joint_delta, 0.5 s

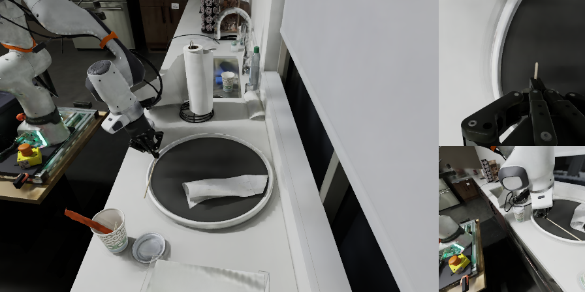R joints -6 11 -14 -133 31 158 37, 553 -195 100, 32 4 -95, 94 9 32, 3. Camera 865 -895 755, -10 76 -64, 99 13 0

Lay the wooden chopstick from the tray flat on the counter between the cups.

R477406499362527539413497
